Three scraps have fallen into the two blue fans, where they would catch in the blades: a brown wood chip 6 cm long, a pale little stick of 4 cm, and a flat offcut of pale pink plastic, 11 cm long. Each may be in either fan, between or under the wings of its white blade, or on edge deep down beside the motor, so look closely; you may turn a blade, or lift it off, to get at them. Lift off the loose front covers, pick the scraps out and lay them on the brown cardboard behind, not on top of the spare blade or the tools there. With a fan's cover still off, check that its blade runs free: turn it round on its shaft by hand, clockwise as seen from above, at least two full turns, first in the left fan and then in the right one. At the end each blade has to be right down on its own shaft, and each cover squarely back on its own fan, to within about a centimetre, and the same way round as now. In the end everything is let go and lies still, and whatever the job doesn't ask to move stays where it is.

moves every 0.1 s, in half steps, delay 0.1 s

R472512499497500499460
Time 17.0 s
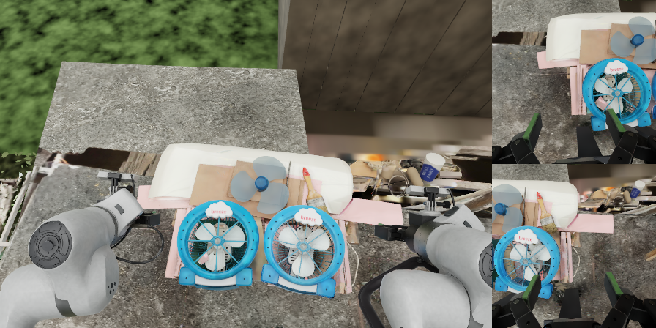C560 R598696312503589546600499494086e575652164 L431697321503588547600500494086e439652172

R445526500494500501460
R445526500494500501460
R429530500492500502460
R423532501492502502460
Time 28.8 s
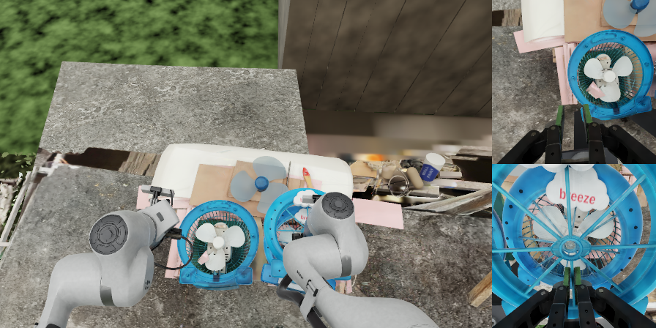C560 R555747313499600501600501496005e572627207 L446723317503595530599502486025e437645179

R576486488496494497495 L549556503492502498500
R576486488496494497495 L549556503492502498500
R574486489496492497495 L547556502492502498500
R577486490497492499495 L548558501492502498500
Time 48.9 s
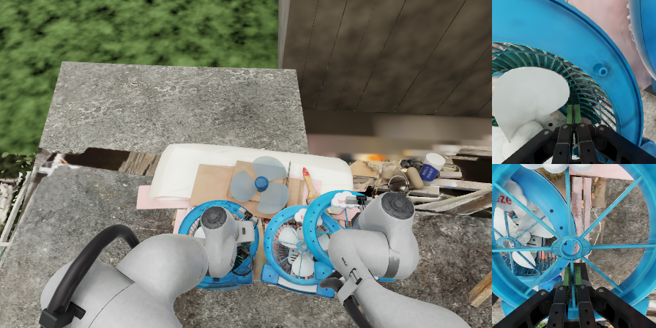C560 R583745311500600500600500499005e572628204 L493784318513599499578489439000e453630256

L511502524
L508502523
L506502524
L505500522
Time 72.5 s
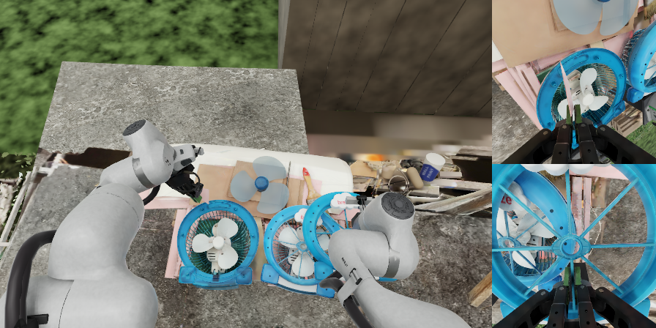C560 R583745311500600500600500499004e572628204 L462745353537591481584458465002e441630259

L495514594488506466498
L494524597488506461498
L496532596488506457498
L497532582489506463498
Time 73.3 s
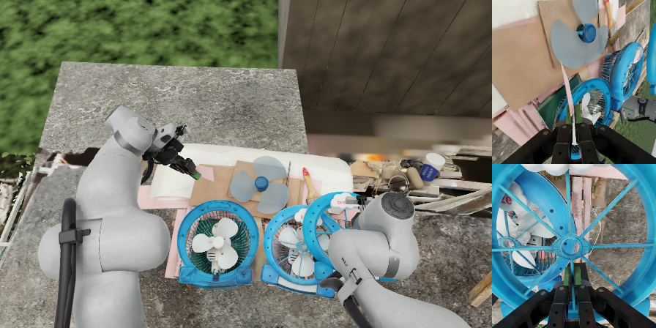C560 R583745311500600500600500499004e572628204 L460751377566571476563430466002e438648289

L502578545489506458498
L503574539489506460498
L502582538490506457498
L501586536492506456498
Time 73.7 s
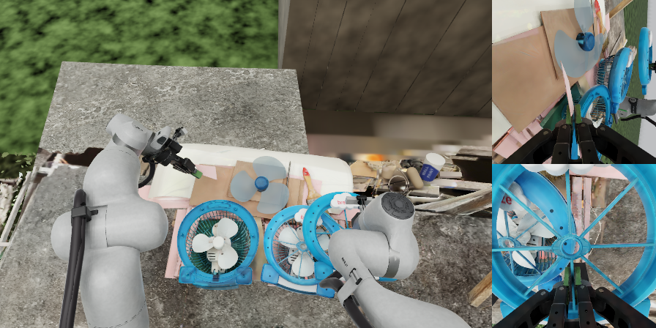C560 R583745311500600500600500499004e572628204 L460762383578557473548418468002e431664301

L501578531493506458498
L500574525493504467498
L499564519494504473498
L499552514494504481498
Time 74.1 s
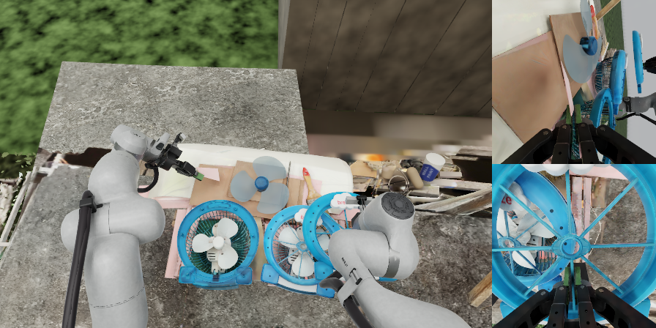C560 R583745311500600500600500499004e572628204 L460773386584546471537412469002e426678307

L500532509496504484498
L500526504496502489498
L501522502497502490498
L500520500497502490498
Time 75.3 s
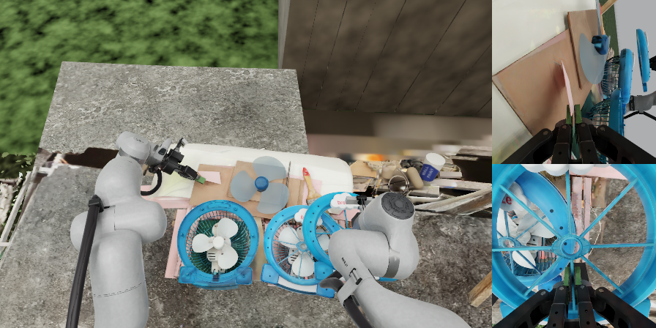C560 R583745311500600500600500499004e572628204 L460783388586542470533411468002e424690311

L499510498495500491524
L500508496495500491522
L500506496495500491513
L499504494496500493500
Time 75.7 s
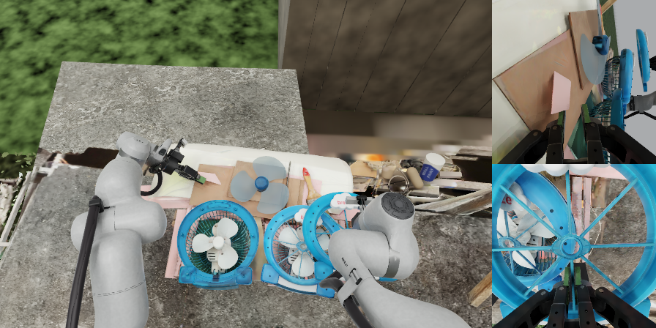C560 R583745311500600500600500499004e572628204 L460784388586541470532411468024e423691311

L498500496
hold
hold
hold
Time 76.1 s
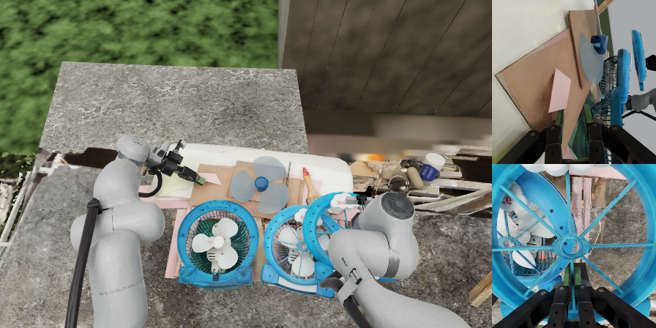C560 R583745311500600500600500499004e572628204 L459784388587538470529409469026e422694311

hold
hold
hold
hold
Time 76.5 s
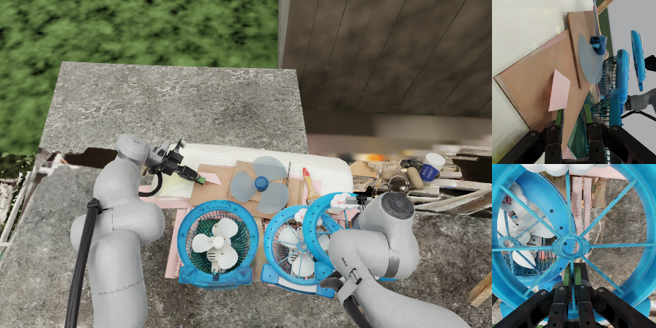C560 R583745311500600500600500499004e572628204 L460784388587538470529409470026e422694311

hold
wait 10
L470494507
L443488517
L442472518495490507474
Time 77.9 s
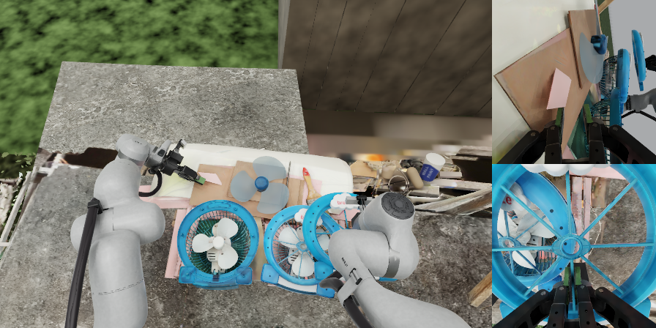C560 R583745311500600500600500499004e572628204 L458784388587539469530409470026e422693311

L449460515492480511474
L472448504488468516477
L494438497487460521486
L509428491486454524495
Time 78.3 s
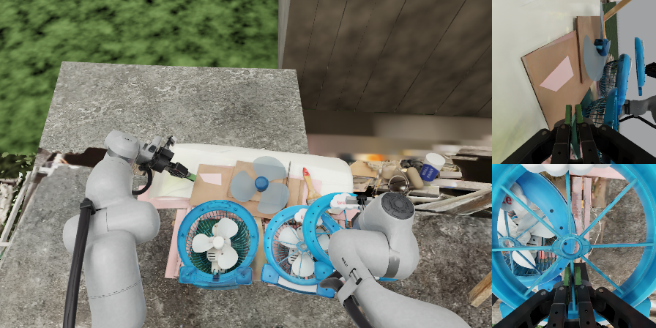C560 R583745311500600500600500499004e572628204 L451780390586544475539411477002e420687309

L516424484484452525500
L519426476485450527500
L518432470485448527500
L518444463485448527500
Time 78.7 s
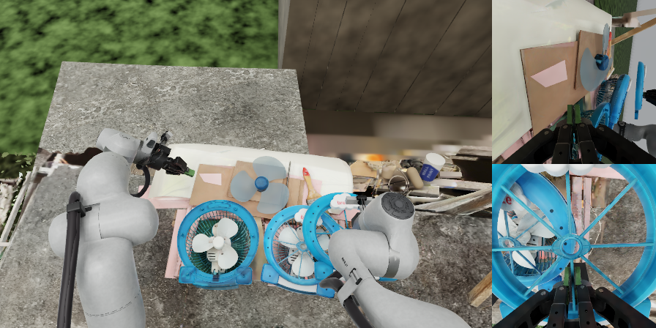C560 R583745311500600500600500499004e572628204 L451769389582556490556417496000e427665301

L518450458484448525500
L520462453484448525500
L520468450485448527500
L522478445487448526500
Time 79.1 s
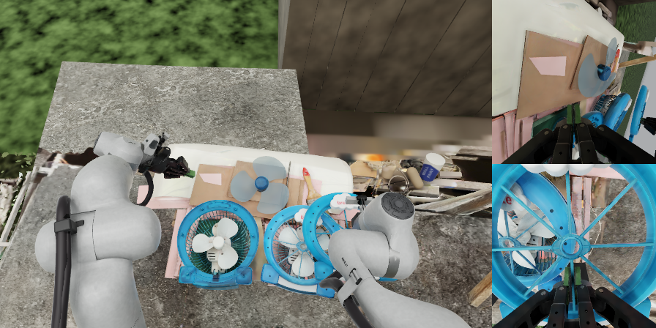C560 R583745311500600500600500499004e572628204 L453763384574568502566427517000e433649289

L525482441487448526500
L524486436487448526500
L523488435487448526500
L523490435487448526500
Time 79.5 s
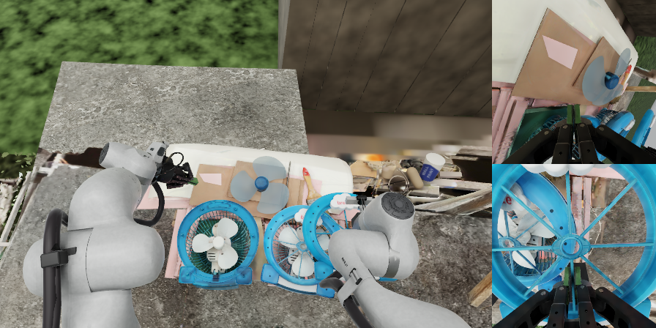C560 R583745311500600500600500499004e572628204 L457762375561578512570440539000e439638276

L523490435487450526500
L522490436488452527500
L519488435486454528500
L518486438486454528500
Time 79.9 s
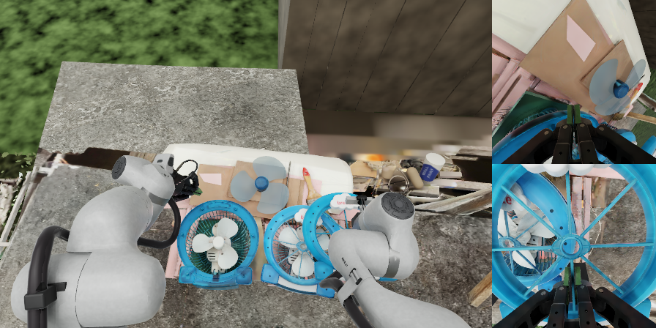C560 R583745311500600500600500499004e572628204 L460763366548586518566452557000e442632265

L519486439488452527500
L521486443489452526500
L521486443489452526500
L525488441491456525500
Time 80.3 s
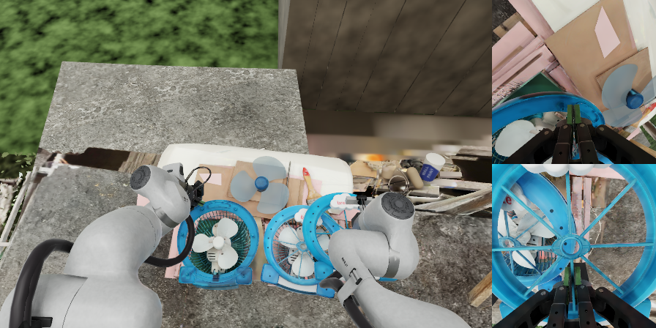C560 R583745311500600500600500499004e572628204 L462763355530594518557468575000e443629255

L524488444494462522500
L522488456497470515500
L517488465502480508500
L515488473504488503500
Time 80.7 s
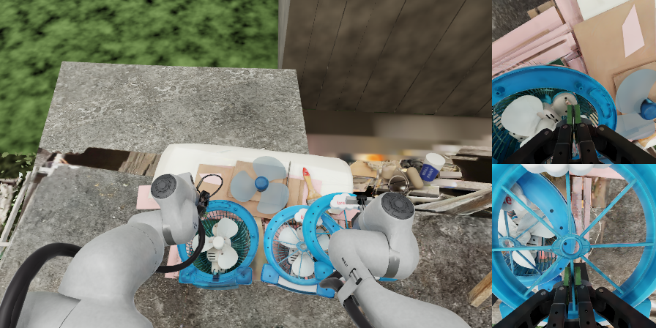C560 R583745311500600500600500499004e572628204 L466764345516598515547479586000e442627248

L512490480504494500500
L513490486506496499500
L512490493507496501500
L513488495507498501500
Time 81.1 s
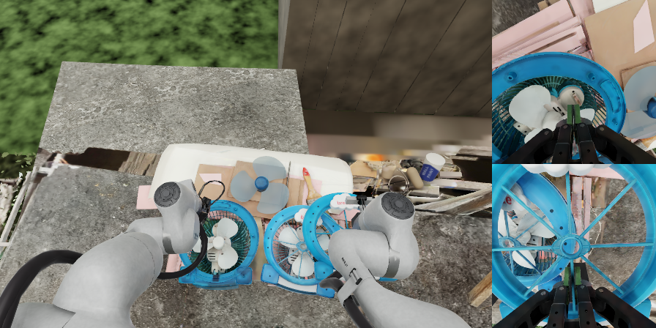C560 R583745311500600500600500499004e572628204 L467764340514598515545480587000e441626244

L514488497506498499500
L513488499506498499500
L514488501506498499500
L515488506506498499500
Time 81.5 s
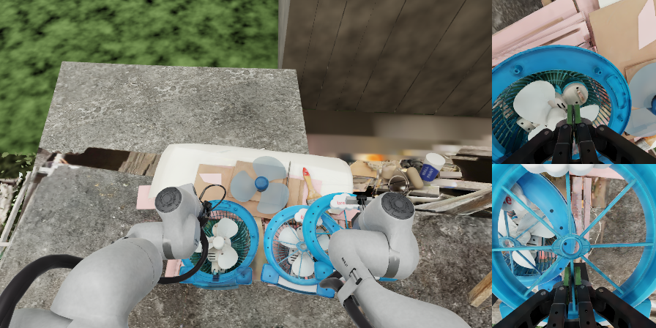C560 R583745311500600500600500499004e572628204 L468764337514598515545480587000e441626242

L513488511506498499500
L510486515506496499500
L510486518506496499500
L510488518506498499500
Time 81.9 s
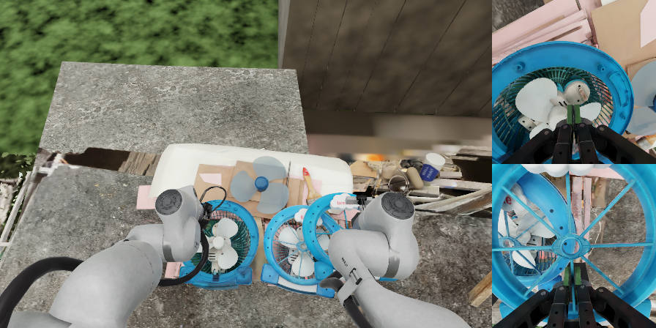C560 R583745311500600500600500499004e572628204 L468764336514598515544480587000e441626241

L510488518506498499500
L508490514
L506492511
L502496508
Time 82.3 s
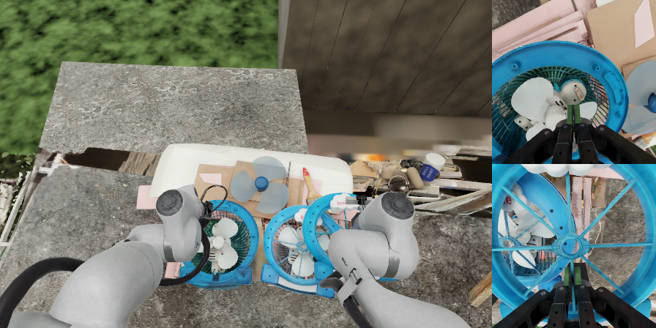C560 R583745311500600500600500499004e572628204 L469763337514597517544478587000e441626240

L501498506
L500500504
L500500504
hold
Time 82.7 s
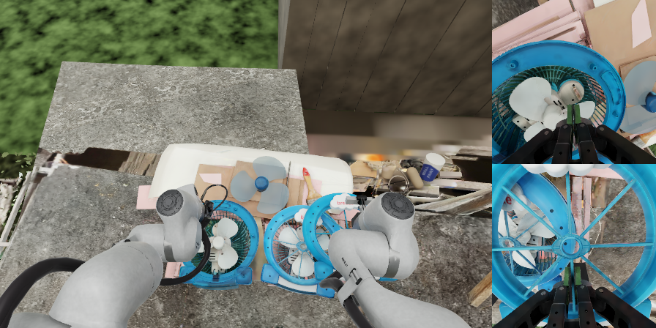C560 R583745311500600500600500499004e572628204 L469763338515597518544477587000e441626240

hold
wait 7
L502522504
L506540506
L508554510
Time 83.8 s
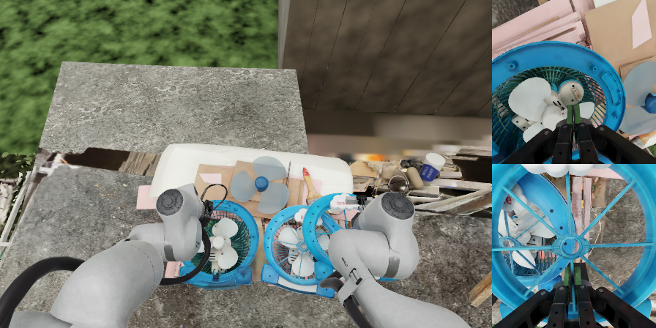C560 R583745311500600500600500499004e572628204 L469763338515597518543478588000e441626242

L510560515
L510554515
L510546515
L509540516504504503500
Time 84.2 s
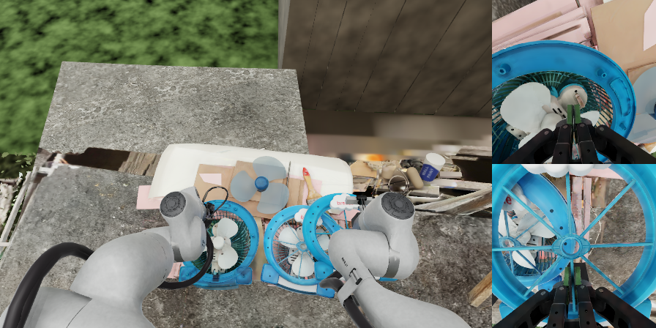C560 R583745311500600500600500499004e572628204 L470771338515597517541479588000e444627249

L508536514504504503500
L507524512504506503500
L505514509504506503500
L512504509504506503500
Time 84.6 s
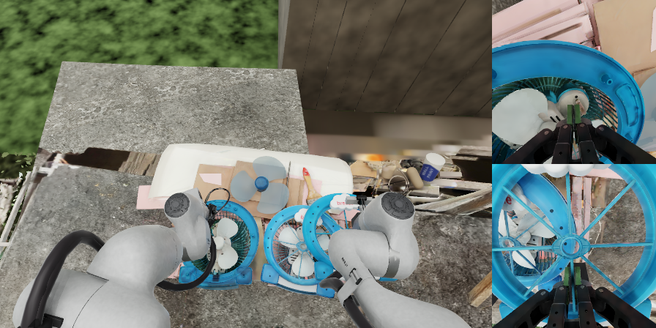C560 R583745311500600500600500499004e572628204 L471776339515598516542479589000e447629255

L519500510505504502500
L523498508505504502500
L519500506
L519500506
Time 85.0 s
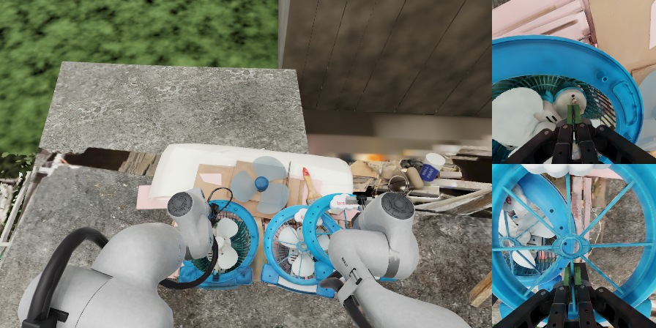C560 R583745311500600500600500499004e572628204 L473776340515598516543479588000e448629256

L519500506
L520500507
L522500506
L516500507
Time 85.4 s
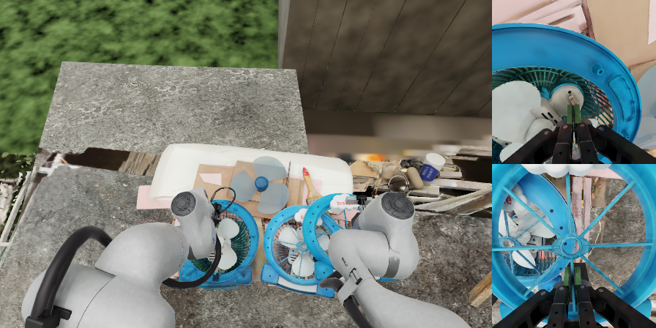C560 R583745311500600500600500499004e572628204 L475776341515597516543479588000e449629257

L510500506
L505500504
hold
hold
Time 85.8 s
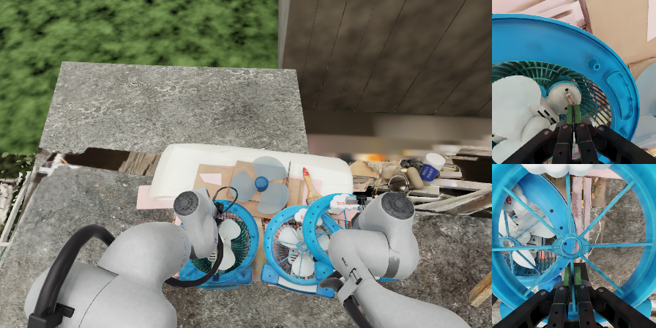C560 R583745311500600500600500499004e572628204 L477776341515597516542479588000e449630257

hold
hold
hold
L495500498
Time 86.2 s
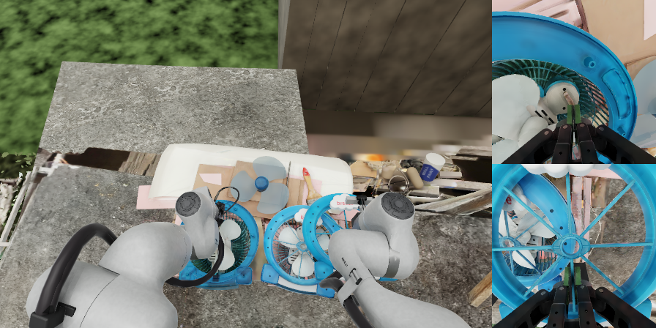C560 R583745311500600500600500499004e572628204 L478776342515597518543478587000e450630258

L494500497
L494500497
L496500497
hold
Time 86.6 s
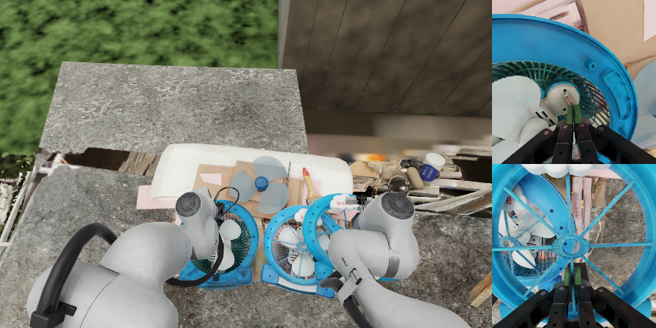C560 R583745311500600500600500499004e572628204 L477777342514597518543478587000e450630258

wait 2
L497486495
L493476492
L489476488499500498526
L489480483499500498526
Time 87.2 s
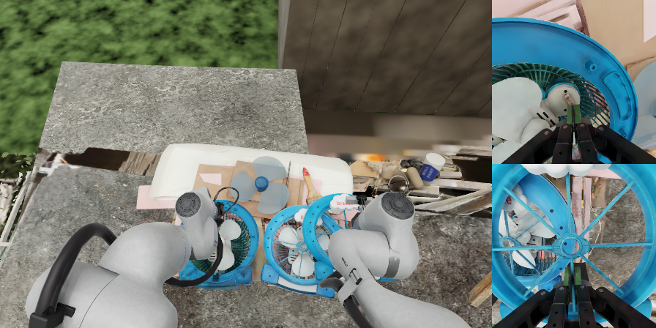C560 R583745311500600500600500499004e572628204 L476776342513597518544478587001e449630257

L488486479498500496524
L492488482496502497515
L495490487498502496506
L499490489
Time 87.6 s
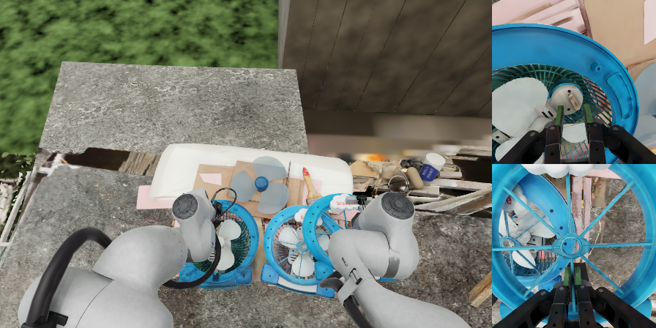C560 R583745311500600500600500499004e572628204 L475775340513597519543477587027e448629255

L500490491
L501490493
L501490493
L502492495
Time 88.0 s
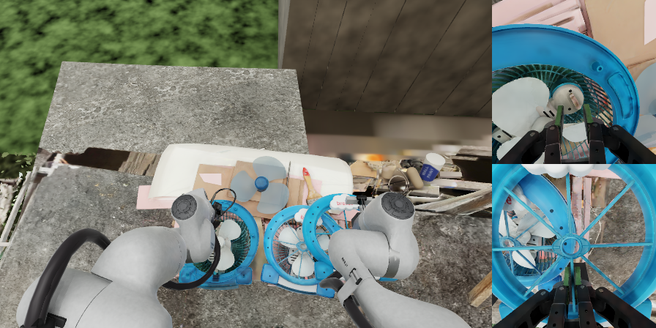C560 R583745311500600500600500499004e572628204 L474775340514597519543477587027e448629254

L502494495
L502496495
hold
hold
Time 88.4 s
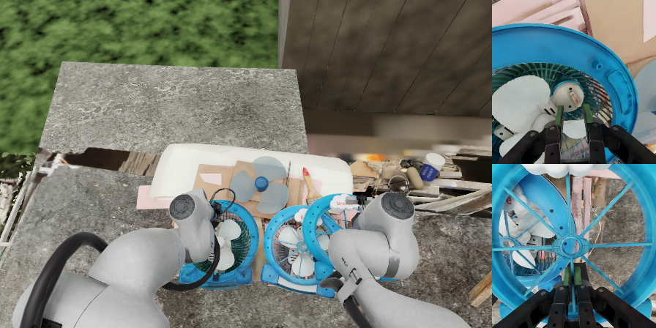C560 R583745311500600500600500499004e572628204 L475774339515597518544477587027e447628253

hold
hold
hold
hold
hold
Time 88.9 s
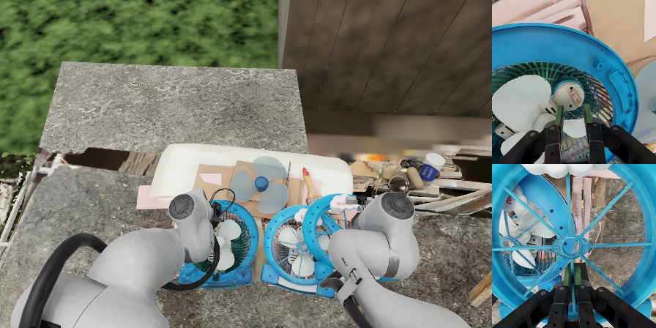C560 R583745311500600500600500499004e572628204 L475774339515597518544477587027e447628253

hold
L502508504
L502514504
L503518505
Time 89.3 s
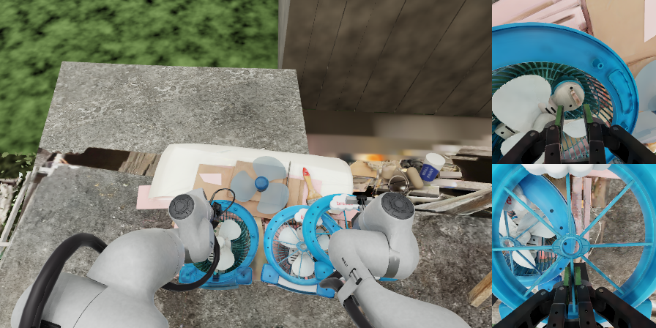C560 R583745311500600500600500499004e572628204 L475774339515597518544477587027e447628253

L504522507
L503526510
L503526514
L503528519
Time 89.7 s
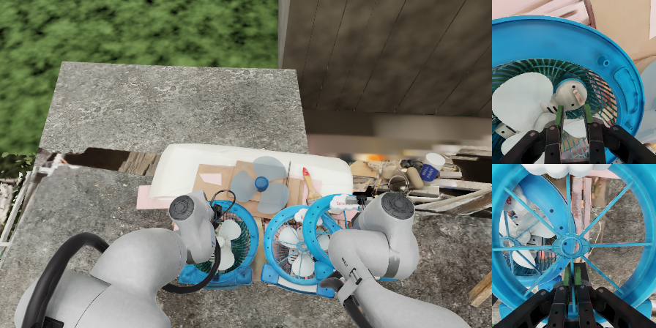C560 R583745311500600500600500499004e572628204 L475776337516597516544478587027e448629254

L503528521
L502528524505498504500
L500528525505498504500
L500530525505498504500
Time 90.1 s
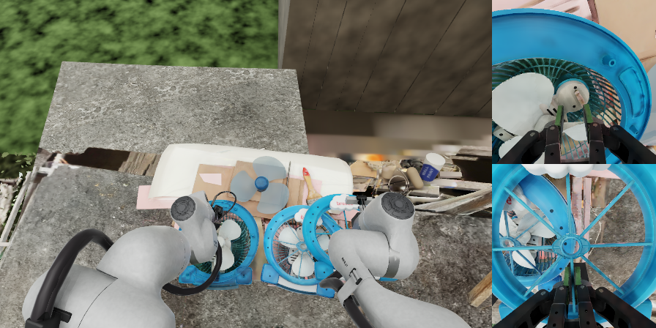C560 R583745311500600500600500499004e572628204 L476778338516597516544479587027e449630257

L502528524
L501522522
L499518523
L498514522
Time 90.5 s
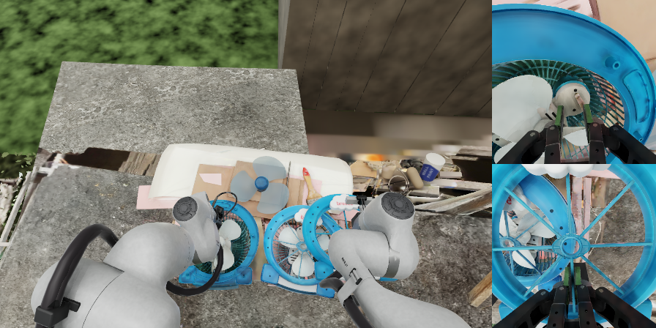C560 R583745311500600500600500499004e572628204 L476780338516598516544479588027e450630259

L498510522
L497510520
L497510520
L500510516
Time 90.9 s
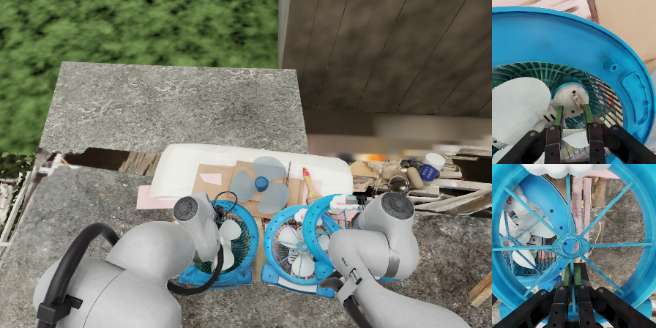C560 R583745311500600500600500499004e572628204 L476780339515597517543478587027e451631260

L500508512
L501506506
hold
hold
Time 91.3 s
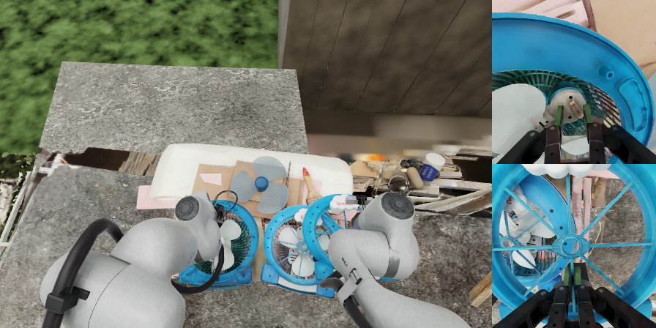C560 R583745311500600500600500499004e572628204 L476782341514597518543478587027e452632262

L501496497
L501496497
L501496497
L501496497
L501496497
L501496497
L501496497
L501496497
L501496497
L501496497
L501496497
L500498496
L500500496
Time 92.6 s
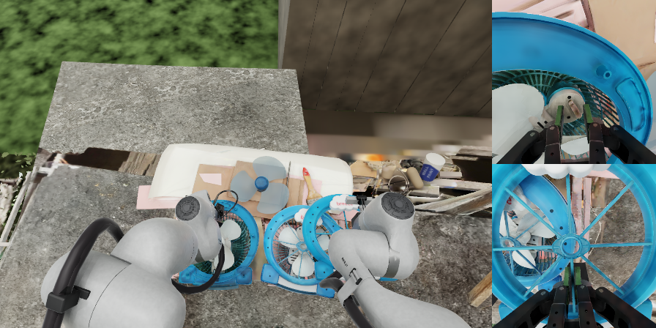C560 R583745311500600500600500499004e572628204 L476781341514597518543477587027e452632262

L497500495
L498500496
hold
L499502498
L500504500
L500506500
L501508502
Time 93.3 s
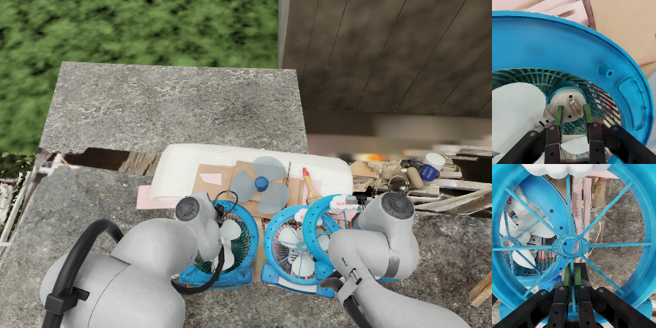C560 R583745311500600500600500499004e572628204 L476781341514597518543477587027e452632262

L501510502
L502512504
L502514504
L502514504
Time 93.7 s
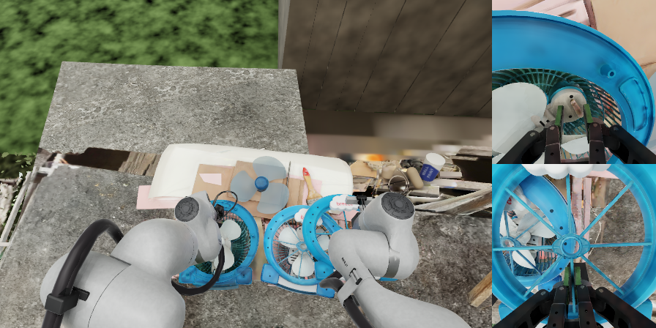C560 R583745311500600500600500499004e572628204 L476782340515597518543477587027e452632262

L501516506
L501518506
L499520507
L499522510
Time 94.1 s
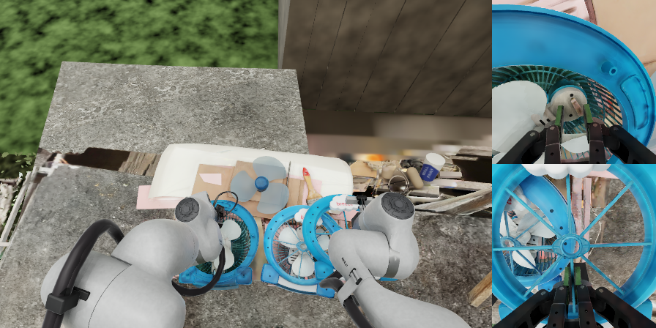C560 R583745311500600500600500499004e572628204 L477782340515597518543477587027e452632262

L497522511
L498522513
L498522513
L499524514
